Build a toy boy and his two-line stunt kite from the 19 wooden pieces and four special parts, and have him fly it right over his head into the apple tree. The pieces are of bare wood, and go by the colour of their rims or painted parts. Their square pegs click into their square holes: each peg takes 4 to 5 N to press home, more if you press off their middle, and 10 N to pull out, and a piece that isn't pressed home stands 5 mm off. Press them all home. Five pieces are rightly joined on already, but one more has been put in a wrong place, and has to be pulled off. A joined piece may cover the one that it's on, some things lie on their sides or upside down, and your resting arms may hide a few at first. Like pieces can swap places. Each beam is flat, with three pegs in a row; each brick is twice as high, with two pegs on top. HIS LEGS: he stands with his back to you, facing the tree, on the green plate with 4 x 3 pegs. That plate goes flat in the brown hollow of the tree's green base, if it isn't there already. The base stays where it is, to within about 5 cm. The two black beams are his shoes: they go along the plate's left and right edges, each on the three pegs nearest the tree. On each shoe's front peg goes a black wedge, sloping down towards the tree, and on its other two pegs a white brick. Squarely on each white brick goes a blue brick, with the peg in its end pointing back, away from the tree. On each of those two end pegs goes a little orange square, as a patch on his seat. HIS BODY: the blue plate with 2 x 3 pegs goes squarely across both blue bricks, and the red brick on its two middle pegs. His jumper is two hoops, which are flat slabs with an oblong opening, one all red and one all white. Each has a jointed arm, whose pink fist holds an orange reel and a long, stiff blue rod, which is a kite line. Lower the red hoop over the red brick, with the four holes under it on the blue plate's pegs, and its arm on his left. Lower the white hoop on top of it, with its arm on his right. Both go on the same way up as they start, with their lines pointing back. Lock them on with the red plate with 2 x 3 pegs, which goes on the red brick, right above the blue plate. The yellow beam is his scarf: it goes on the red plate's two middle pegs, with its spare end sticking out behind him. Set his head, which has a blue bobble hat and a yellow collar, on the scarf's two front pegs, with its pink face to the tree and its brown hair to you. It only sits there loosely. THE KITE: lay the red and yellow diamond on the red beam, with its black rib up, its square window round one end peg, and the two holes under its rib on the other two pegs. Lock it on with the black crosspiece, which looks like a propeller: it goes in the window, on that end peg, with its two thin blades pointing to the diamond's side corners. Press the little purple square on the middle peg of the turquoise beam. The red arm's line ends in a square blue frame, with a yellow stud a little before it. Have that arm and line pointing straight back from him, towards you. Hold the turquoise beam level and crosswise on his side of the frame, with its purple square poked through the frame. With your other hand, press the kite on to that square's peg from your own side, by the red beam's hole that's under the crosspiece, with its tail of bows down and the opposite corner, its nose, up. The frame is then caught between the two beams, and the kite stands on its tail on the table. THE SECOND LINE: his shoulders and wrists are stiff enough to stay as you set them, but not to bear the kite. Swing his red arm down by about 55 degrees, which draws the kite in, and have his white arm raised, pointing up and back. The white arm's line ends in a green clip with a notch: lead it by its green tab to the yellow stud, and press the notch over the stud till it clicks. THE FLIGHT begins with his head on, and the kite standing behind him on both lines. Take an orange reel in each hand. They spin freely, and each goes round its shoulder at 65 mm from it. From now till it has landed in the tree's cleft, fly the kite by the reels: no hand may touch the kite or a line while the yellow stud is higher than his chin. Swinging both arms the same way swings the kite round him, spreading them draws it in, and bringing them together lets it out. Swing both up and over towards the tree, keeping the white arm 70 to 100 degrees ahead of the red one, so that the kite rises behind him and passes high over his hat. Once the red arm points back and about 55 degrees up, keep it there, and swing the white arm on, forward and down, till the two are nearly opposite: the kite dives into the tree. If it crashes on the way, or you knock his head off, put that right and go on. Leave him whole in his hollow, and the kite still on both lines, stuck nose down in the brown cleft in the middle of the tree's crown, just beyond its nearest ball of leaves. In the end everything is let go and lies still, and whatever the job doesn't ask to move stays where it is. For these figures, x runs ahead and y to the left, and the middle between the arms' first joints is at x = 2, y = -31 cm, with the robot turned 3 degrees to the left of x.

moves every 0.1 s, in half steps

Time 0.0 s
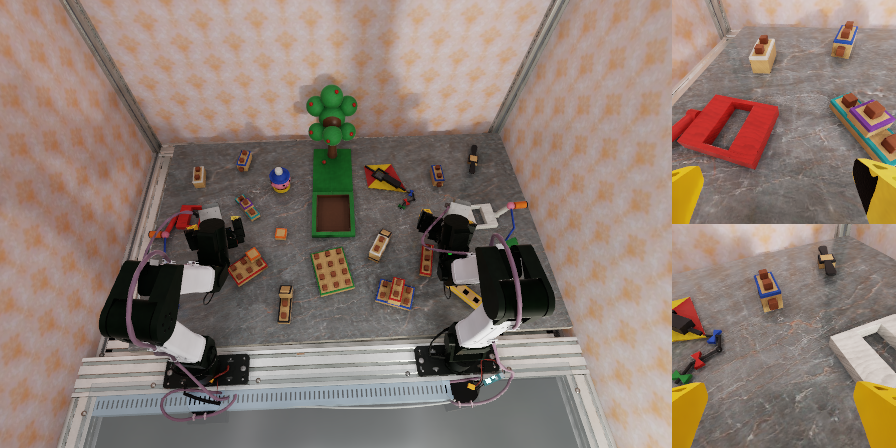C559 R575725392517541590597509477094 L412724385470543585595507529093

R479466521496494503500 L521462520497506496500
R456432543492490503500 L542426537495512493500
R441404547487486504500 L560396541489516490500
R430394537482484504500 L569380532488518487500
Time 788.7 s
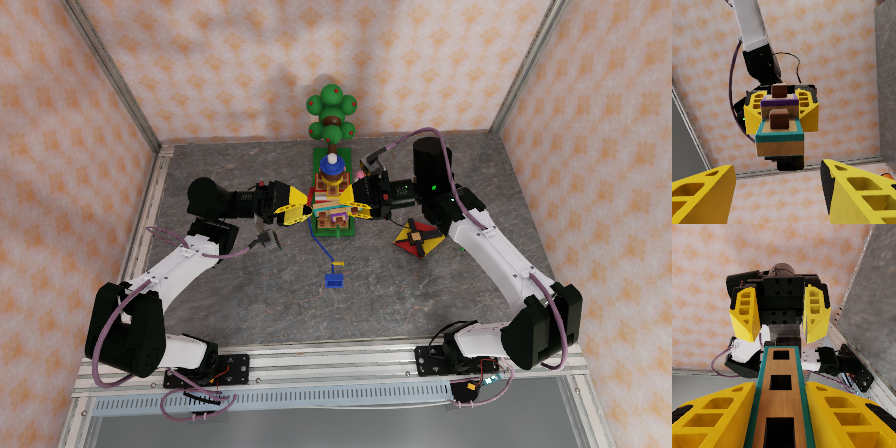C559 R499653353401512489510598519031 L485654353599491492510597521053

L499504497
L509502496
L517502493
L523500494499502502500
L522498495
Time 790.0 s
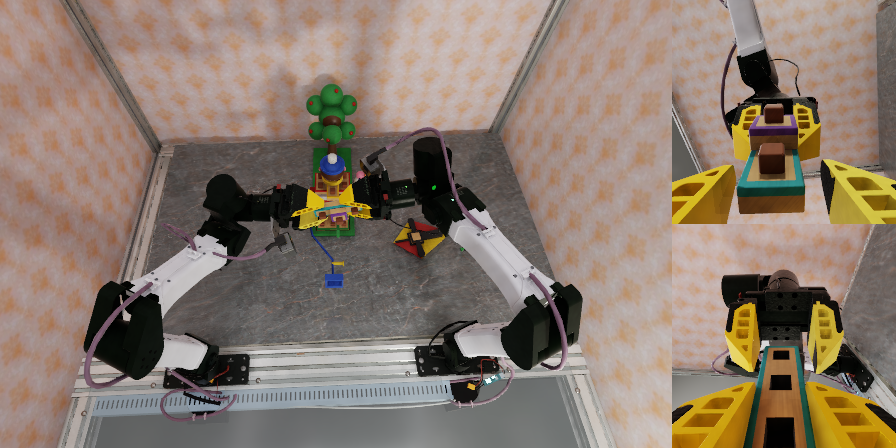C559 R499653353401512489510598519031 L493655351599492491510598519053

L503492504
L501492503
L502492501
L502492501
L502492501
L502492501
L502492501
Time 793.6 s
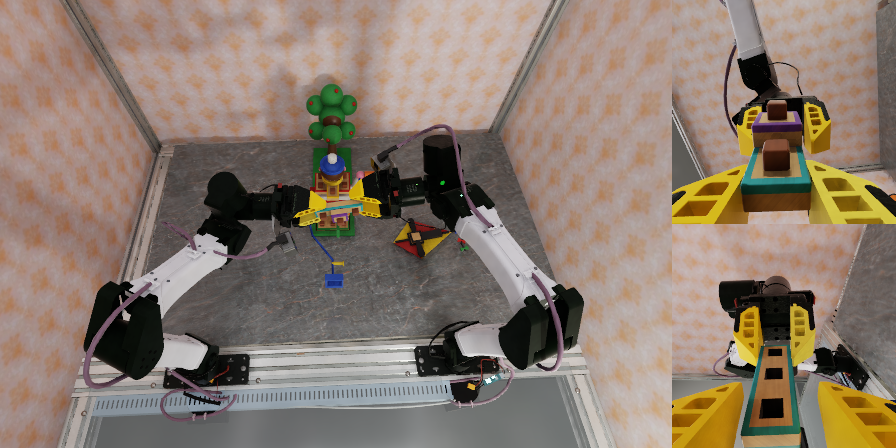C559 R505653355401513492512598517047 L494654351599492491509598519031

R532484489504494502500
R527486487504494502500
R518486487504492502500
R515490487504494502500
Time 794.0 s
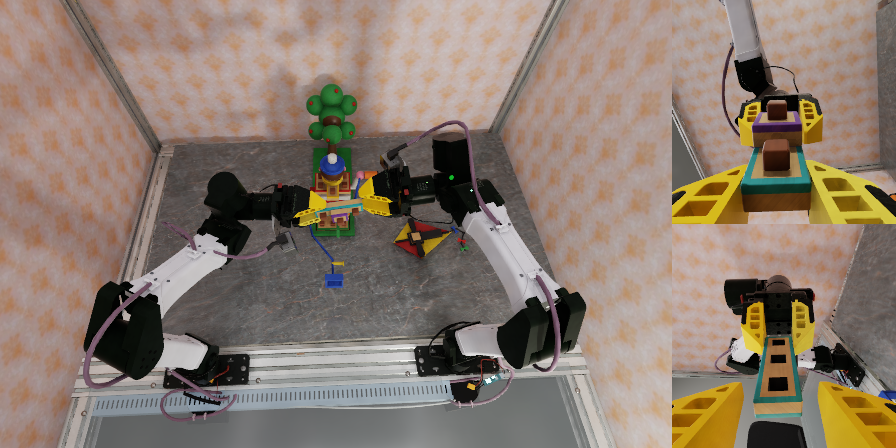C559 R509652355401514492512598518047 L494654351599492491509598519031

R516492490501494503500
R518494496
R518492496501494503500
R515494496501494503500
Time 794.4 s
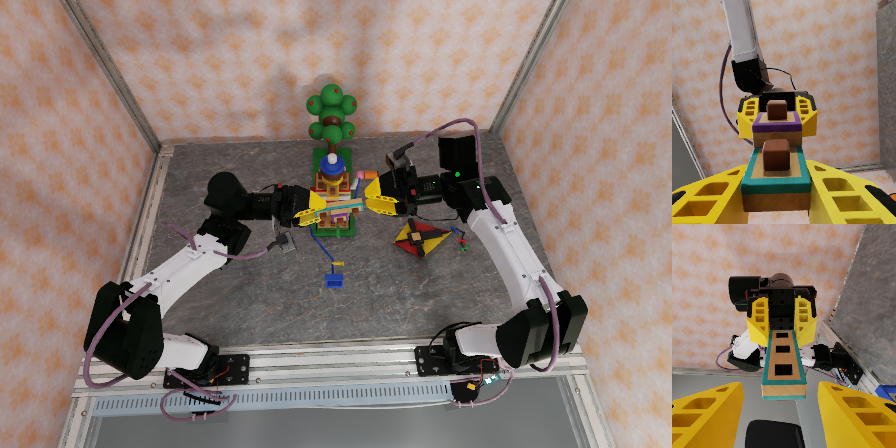C559 R512650355401514492512597520047 L494654351599492492509598519031

R508500497497494501500
R503504499495494502500
R500504500495494502500
R500502500496496503500
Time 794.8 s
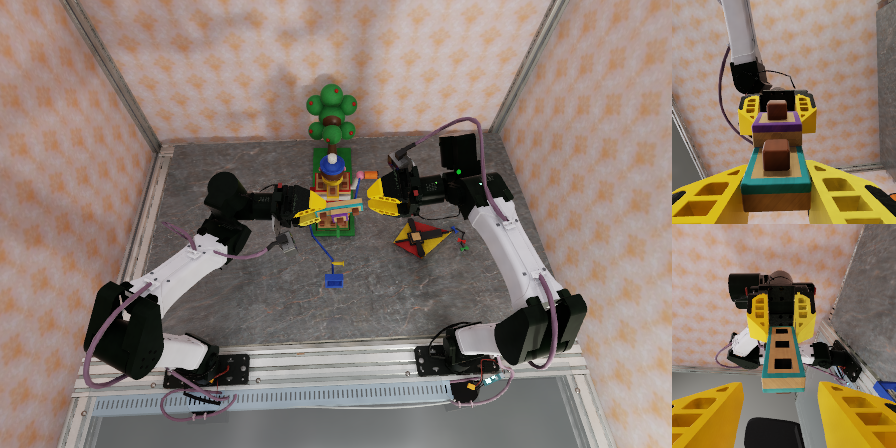C559 R512651354401514491512597520047 L494654351599492492509598519031

R499500502496496503500
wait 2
R497510514487504496500
R496524527478514487500
R496530536471522481500
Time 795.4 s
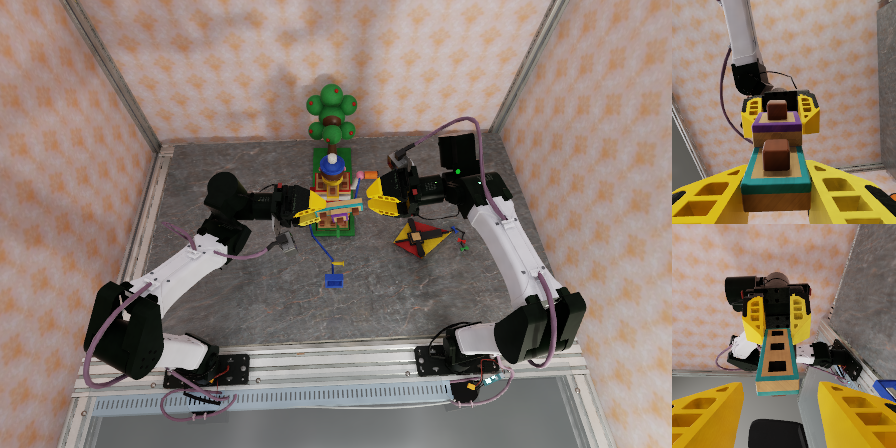C559 R512652355402516493515598515047 L494654351599492492509598520031

R496534543468530475500
R496540545467532472500
R497546546466534470500
R501552543462534468500
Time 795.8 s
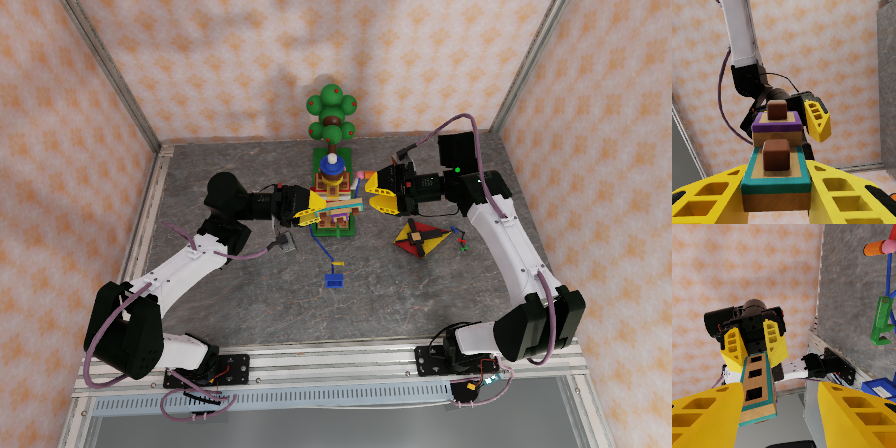C559 R513656360403526503526597501047 L494654351599492492509598520031

R501558538462534468500
R505560534462534468500
R507560530462534468500
R513560529463536466500
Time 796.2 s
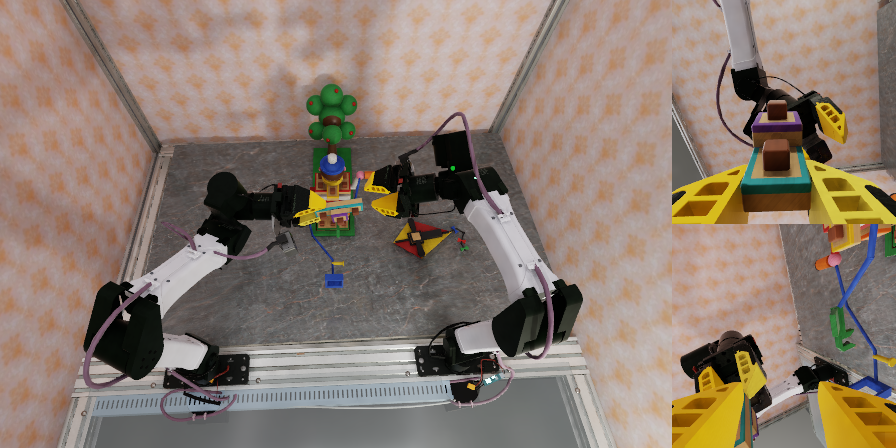C559 R514663365409540513538591481047 L493654351599492491509598520031

R513558527465536467500
R517560524466536465500
R520560523466536465500
R525560521469536464500
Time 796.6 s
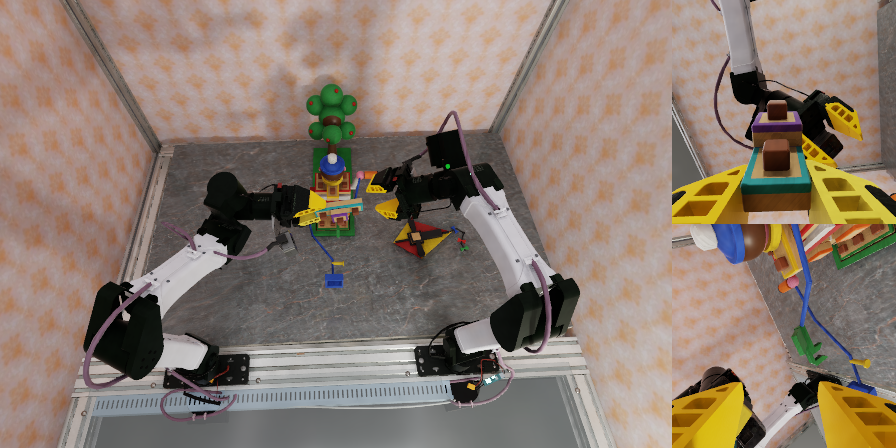C559 R517671369420557520546578459047 L493654351599492491509598520031

R530560517469538464500
R533558514470538462500
R534556512470538461500
R537556512473538460500
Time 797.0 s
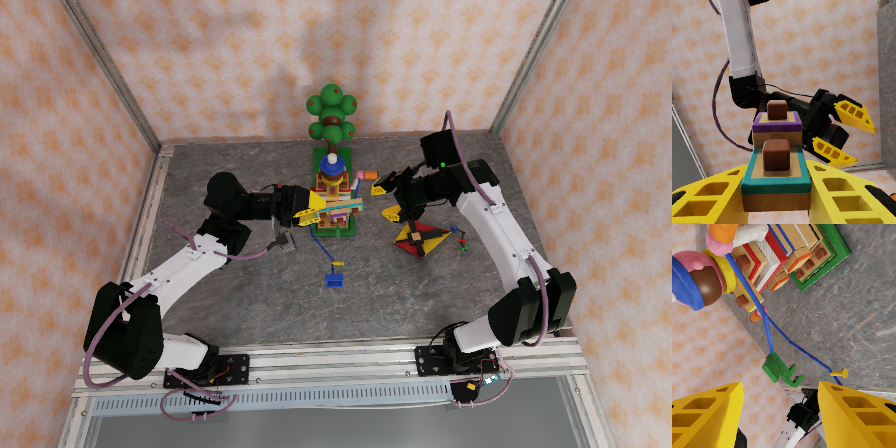C559 R522678371434572523550564442047 L493654351599492491509597520031

R540558509473538460500
R544564511474538458500
R544568515474538458500
R546574516475538456500
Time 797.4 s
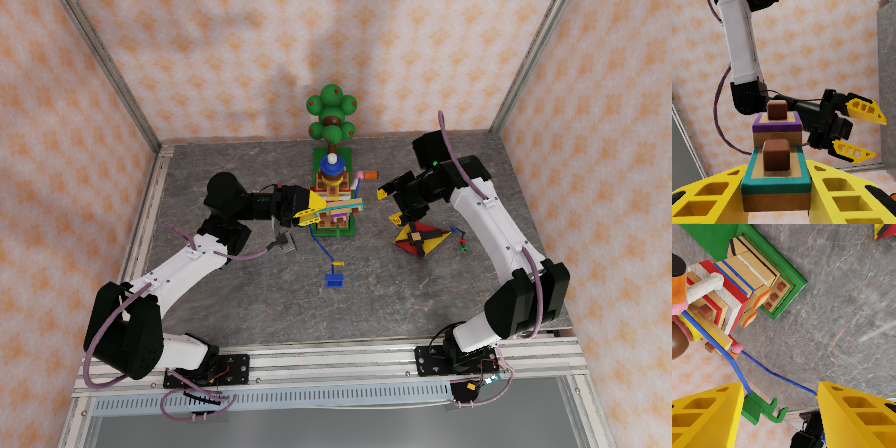C559 R527686372452584523549548427047 L493654351599492491509597520031

R547576517476538454500
R550572516478538454500
R553568515481536453500
R554562513485536450500
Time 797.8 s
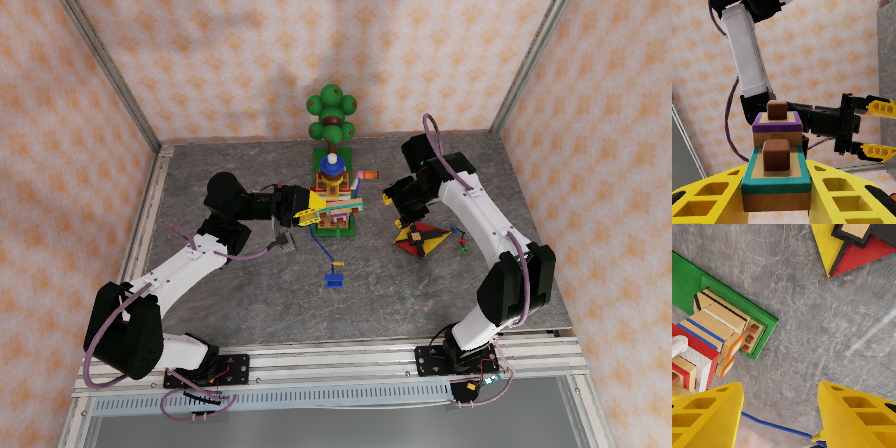C559 R533696375472594521543532416047 L493654351599492491509597520031

R556558512487536449500
R558554509488534447500
R561552508488534447500
R564548507490532444500
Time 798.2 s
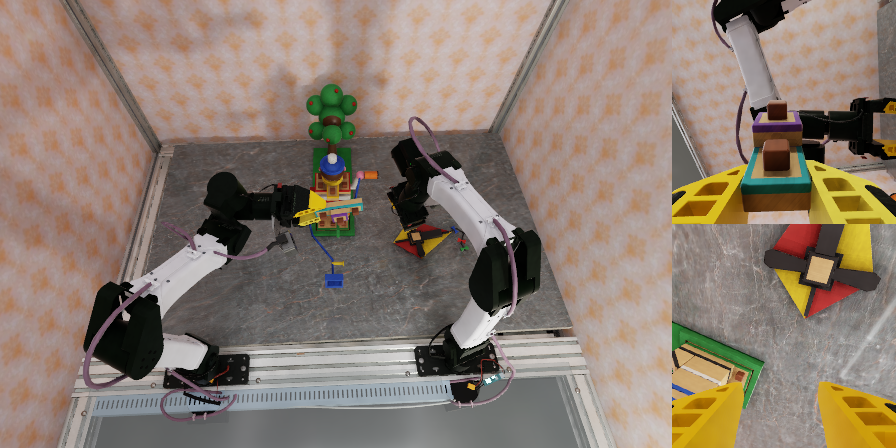C559 R540704378494598518535519408047 L493654351599492491509597520031

R565544503491532442500
R566540502494530441500
R569534501495528439500
R569528501497526438500
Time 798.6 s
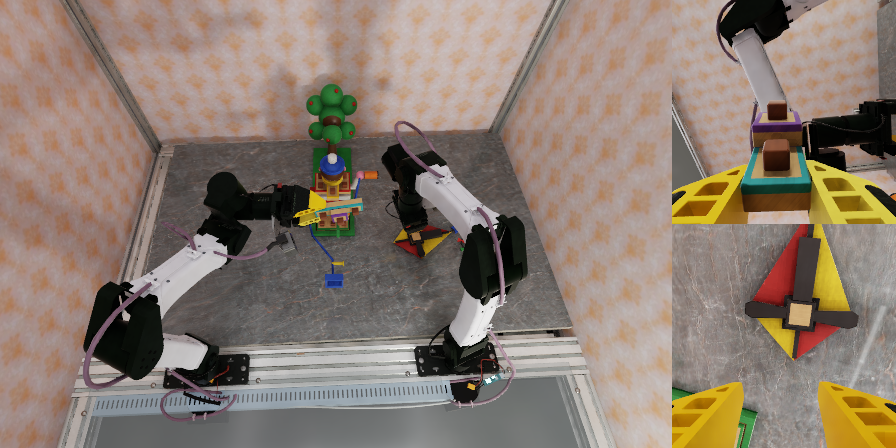C559 R546710379515598514527510404047 L493654351599492492509597520031

R569524501498524436500
R566522497500520437500
R562520497500516442500
R552512495500512451500
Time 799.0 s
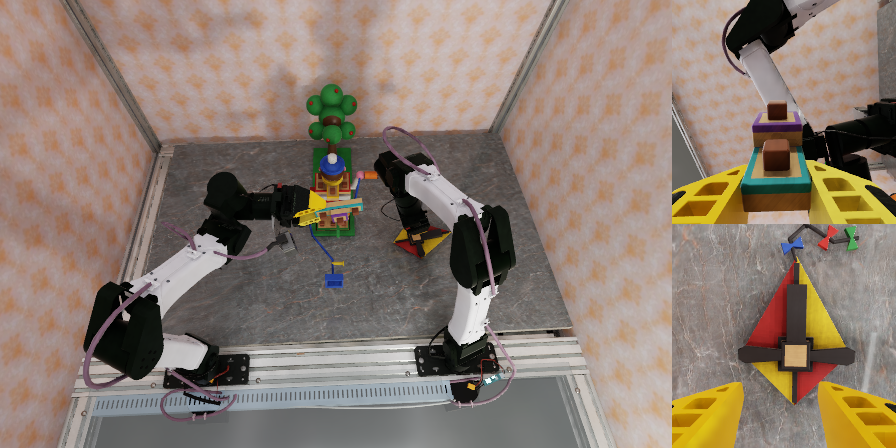C559 R553715381539591512518506402047 L493654351599492492509597520031

R543514490497506461500
R536516487495504469500
R531520482494502472500
R529528481490500475500
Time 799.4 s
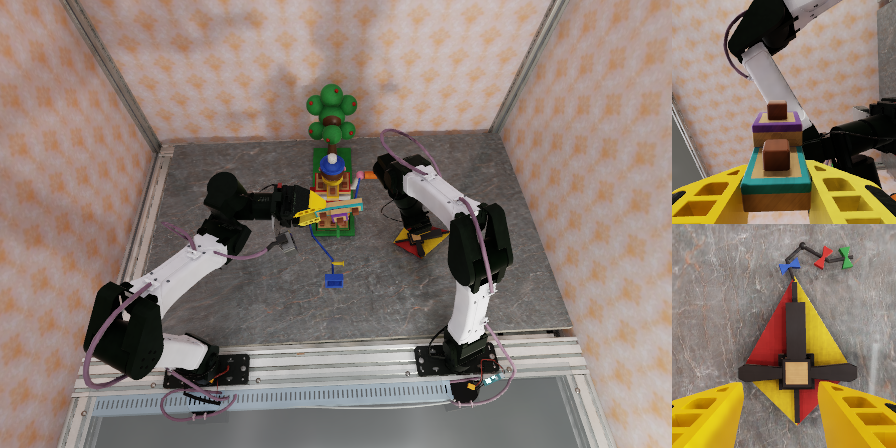C559 R556715381545588512516506401047 L493654351599492492509597520031

R528530485492500476500
R526530488493500479500
R525528490495500479500
R524522492495500479500
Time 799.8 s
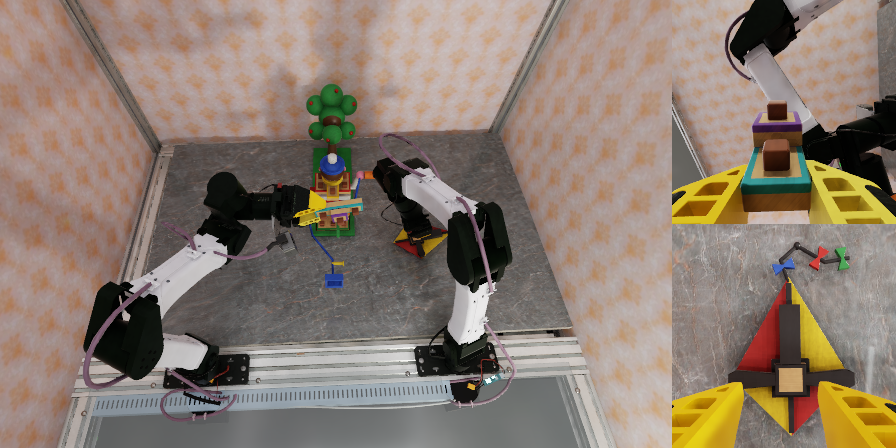C559 R557718381547588511516504401047 L493654351599492492509597520031

R522518491496500480500
R520514492496498482500
R521514490496498482500
R521512490496500482500
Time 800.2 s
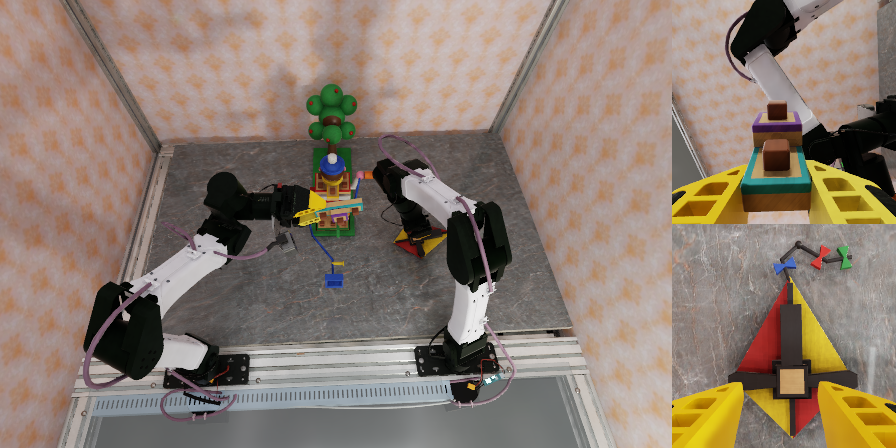C559 R557719381547588512516504401047 L493654351599492492509597520031

R521512490494500481500
R521510490494498481500
R521510490494498481500
R521510490494498481500
R521510490494498481500
R519510489494498481500
R519510489495500484500
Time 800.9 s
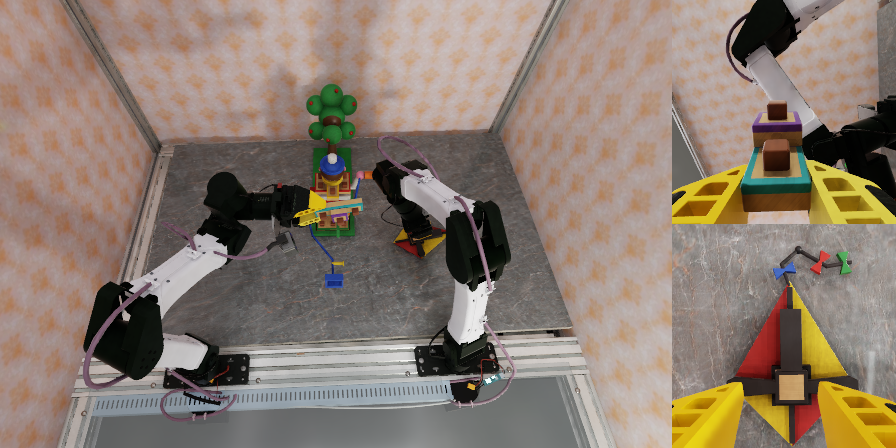C559 R558719381550586511516503401047 L493654351599492492509598520031

R516506490496500487500
R512502490496500489500
R512502490496500491500
R510502489496500491500
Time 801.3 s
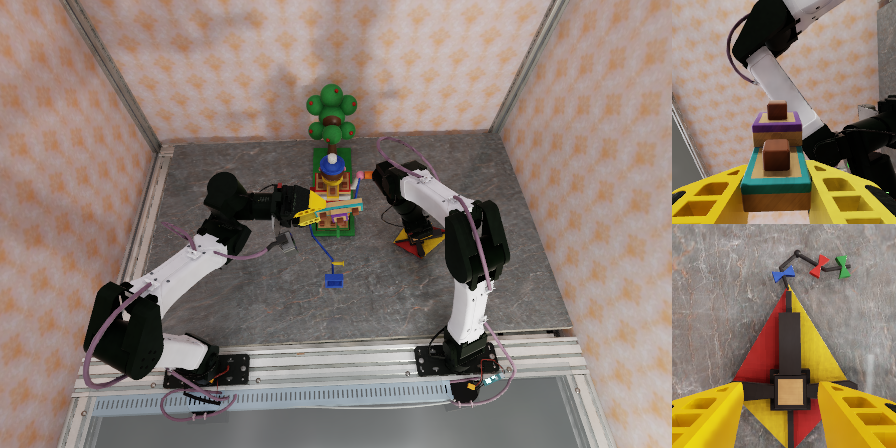C559 R558720381551585511516503401047 L493654351599492492509598520031

R510502489496500491500
R510502489496500491500
R510502489496500491500
R510502489496500491500
R508502488496500494500
R505502489496500494500
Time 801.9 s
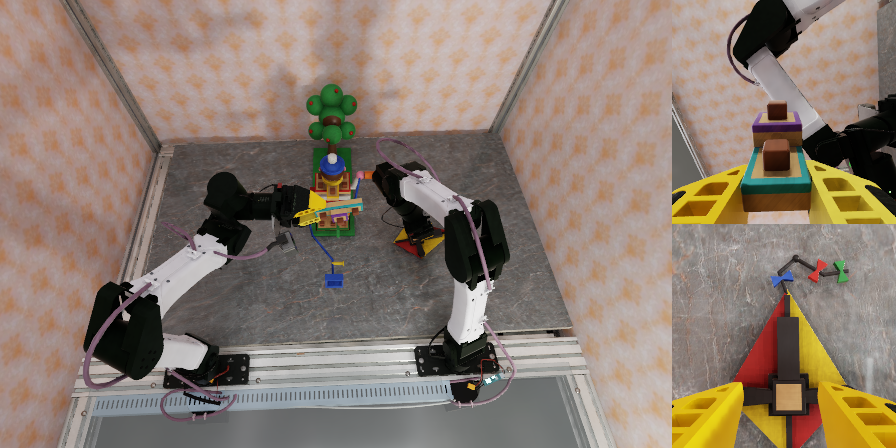C559 R559720381553584511516502401047 L493654351599492492509598520031

R504500493
R501498494
R501500494
R499498493
R499500493
R499500493
R499500493
R499500493
R499500493
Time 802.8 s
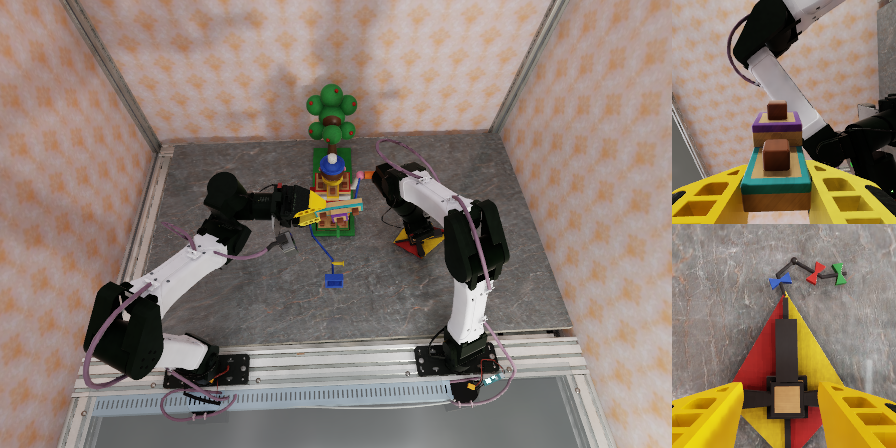C559 R559720380554584511516502401047 L493654351599492492509598520031

R501500494
R500500496
hold
hold
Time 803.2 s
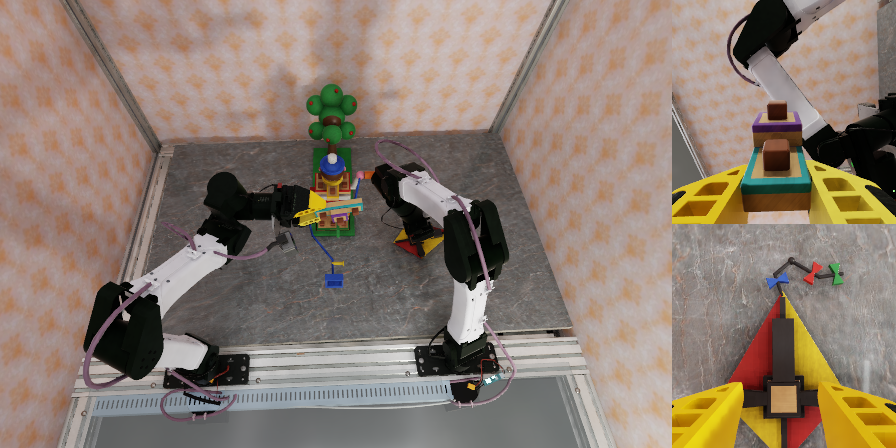C559 R560720380554583510517501401047 L493654351599492492509598520031

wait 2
R504512500
R508526502
R512538504
R512542513
R510540521508500506500
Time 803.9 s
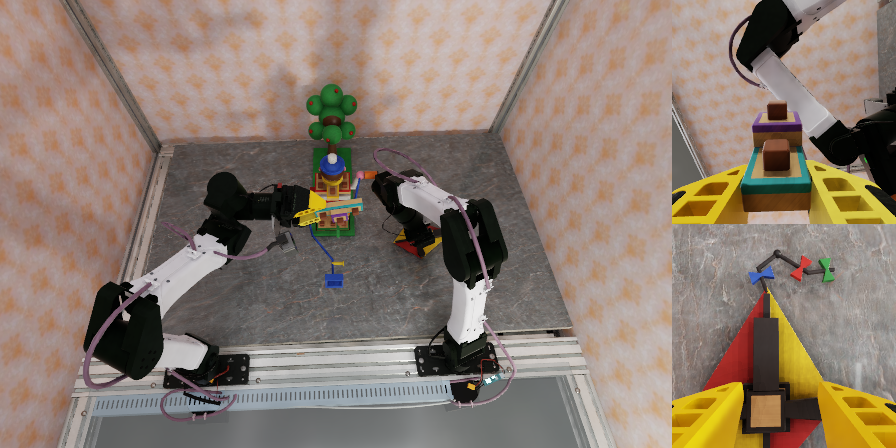C559 R561725377556583507517497401047 L493654351599492492509598520031

R508534524508498506500
R509528527511500505500
R505520525509500504500
R506518523509500504500
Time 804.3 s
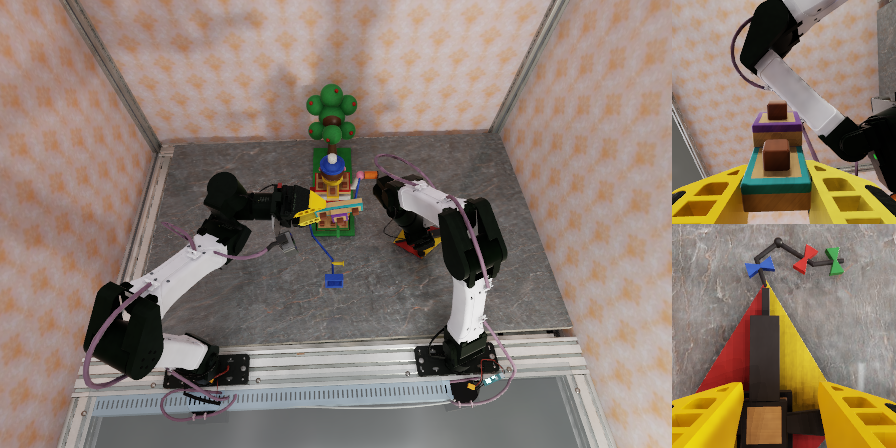C559 R562729377555583507517498401047 L493654351599492492509598520031

R507518521509498504500
R510520521507498504500
R510520521507500504500
R508516524507500504500
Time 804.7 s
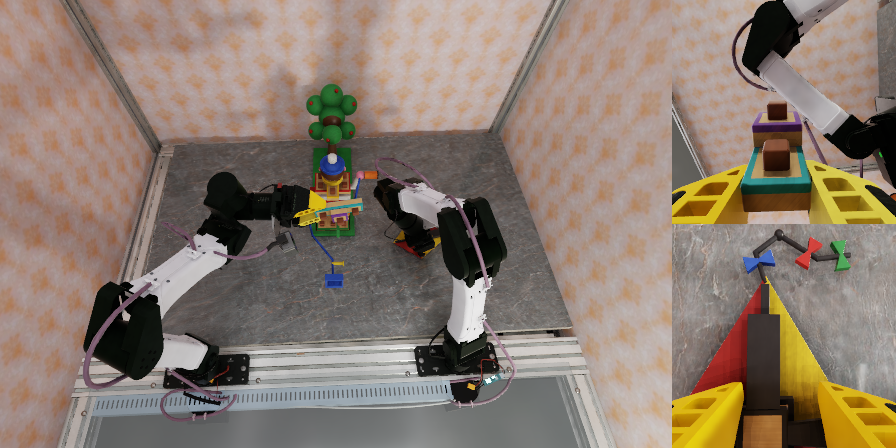C559 R562732377555583508517498402047 L493654351599492492509598520031

R507512521507500504500
R506508519506500505500
R504508518506500505500
R504506518506500505500
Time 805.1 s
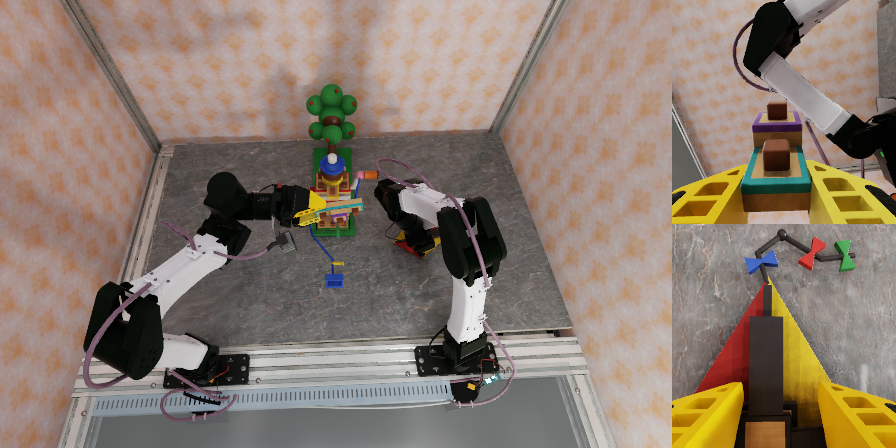C559 R563733378555583509517498402047 L493654351599492492509598520031

R504506518506500505500
R504504515504500504500
R504504515504500504500
R504504515504500504500
R504504515504500504500
R504504515504500504500
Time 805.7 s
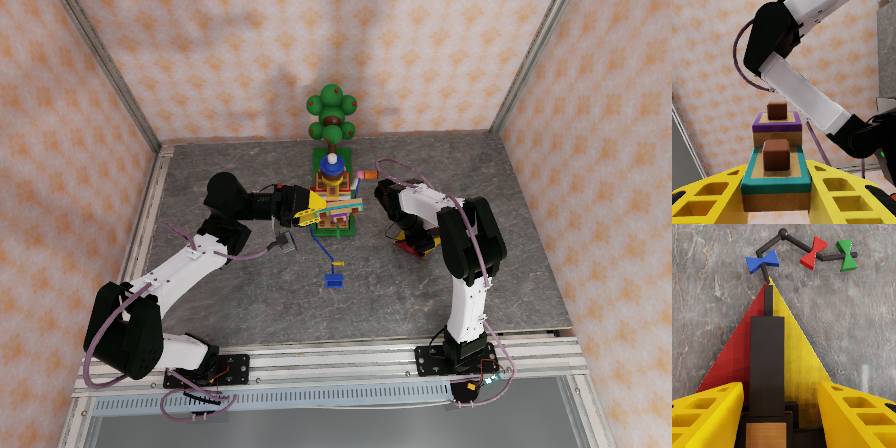C559 R563733378555583509518499402047 L493654351599492492509598520031

R504504515504500504500
R503504513504500504500
R500504509
R497502505
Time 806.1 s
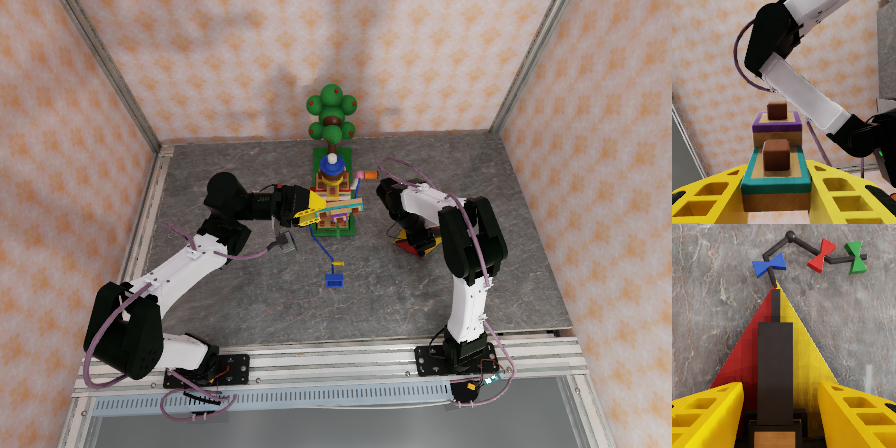C559 R564733379555583510518500402047 L493654351599492492509598520031

R498500504
hold
R499500502501500503460
R499500502501502503460
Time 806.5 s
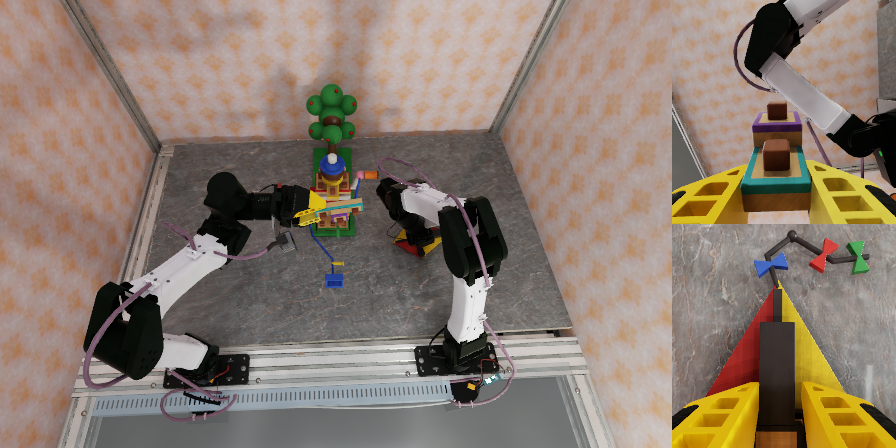C559 R563733380555583510518500402023 L493654351599492492509598520031

R497500501501502503474
R497500501501502503481
R497500501501502503481
R497500501501502503481
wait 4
R500474500504500504490 L496530498494502504490
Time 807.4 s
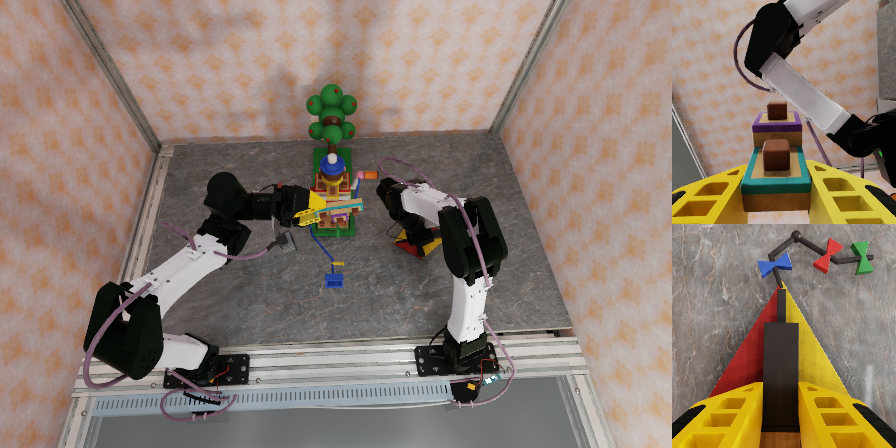C559 R563733380555583510518500402020 L493654351599492492509598520031

R502448496507500504490 L495560497487504507490
R502430496509500504490 L494576495484506510490
R512420470512500504490 L492580489482508509490
R522416446510500503490 L490582488482510509490
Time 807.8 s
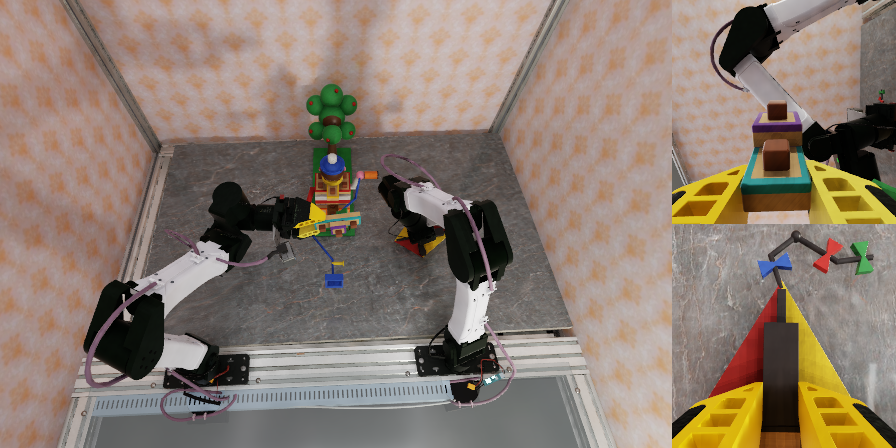C559 R564728378553584513518504402020 L493665349600496491505599511031

R529426429506500501490 L489584490482510509490
R533446416 L491584491482510509490
R536460411501500498490 L493582492485508508490
R538466405 L491582491486508506490
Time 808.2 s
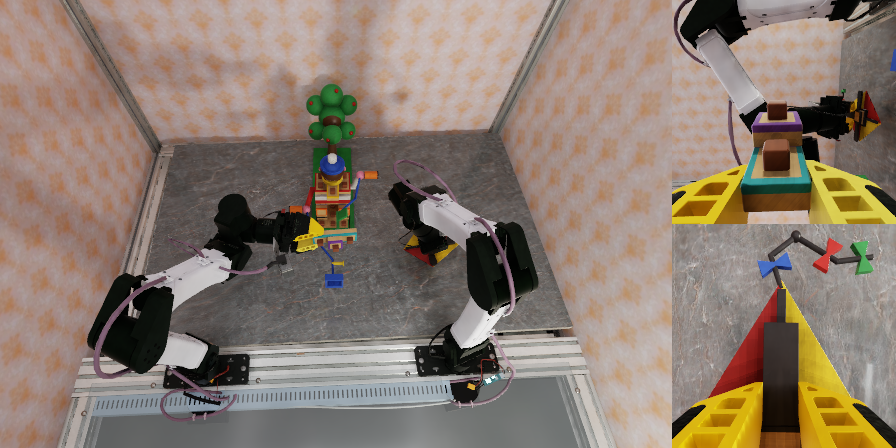C559 R569722367552584514518506402020 L491677347599499490501600501031

R536468406504498500490 L494574495491506504490
R535472408506498501490 L496564498494506504490
R531478415 L498548499
R522482428499490497490 L498544499
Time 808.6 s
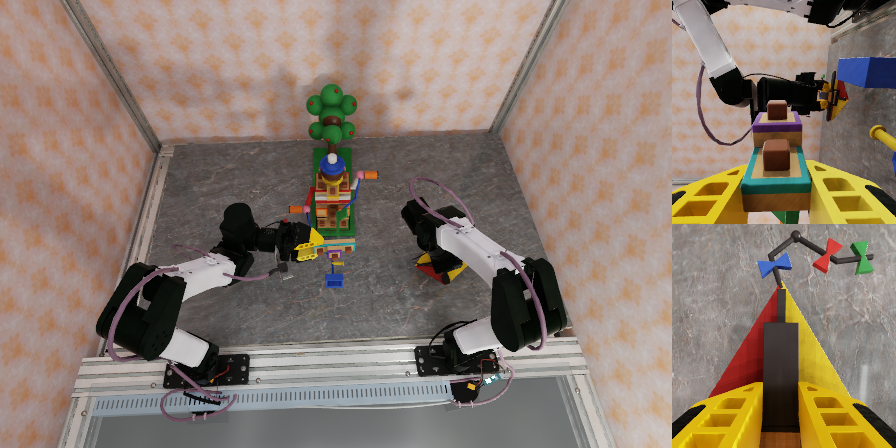C559 R574719353552584517518509402020 L491686347599501489498600496031

R512486441496480496490 L498546499
R500488460488468492490 L496550498
R489488472484458488490 L497548496503506499490
R483486485480452486490 L497532496503506499490
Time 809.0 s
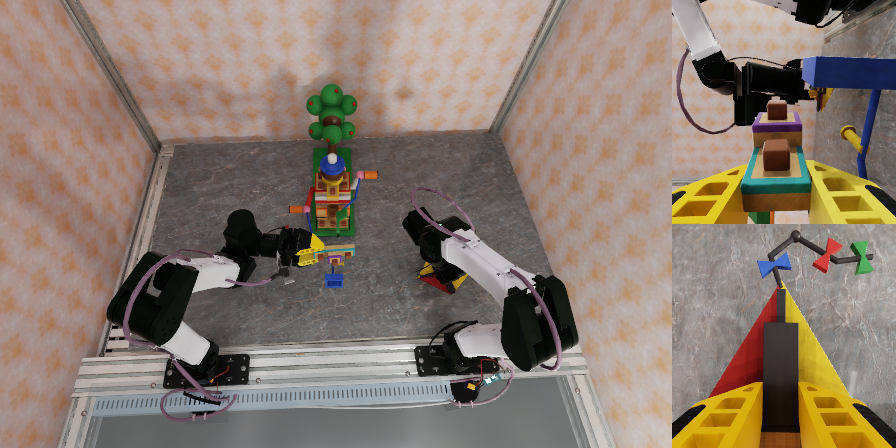C559 R573719349551584519530504405020 L491693347599502489498600496031

R482486487479450483490 L497518496503506499490
R487484487479448480490 L497508496503506499490
R487482487479448479490 L497510496
R488480487479448479490 L497512496
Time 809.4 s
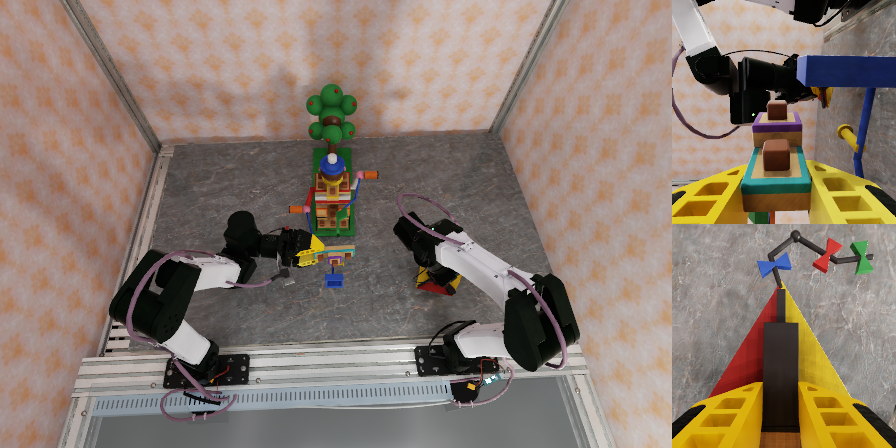C559 R569719348550584523551493414020 L491693347599501489498600498031

R490478488482448478490 L497512496
R491476491482448478490 L497512496
R491476491484448479490 L497512496
R491474491485448477490 L497512496
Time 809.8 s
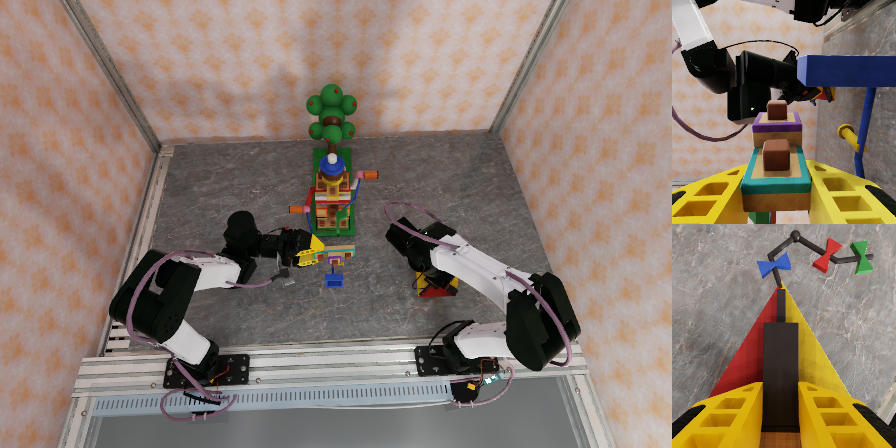C559 R566718346550583526569480430020 L491693347599501489499600498031

R489474490485448477490 L497512496
R489472490485448477490 L497512496
R490472493487448478490 L496512498
R490470493487448478490 L498508499
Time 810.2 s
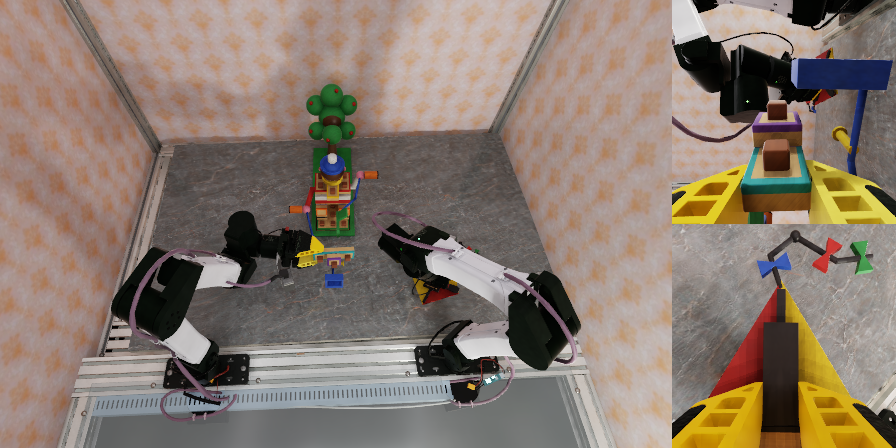C559 R563718345550582530581468451020 L491695347599501487498600497031

R489470495489448477490
R490470493489448477490
R489468495489448477490
R490468493489450477490
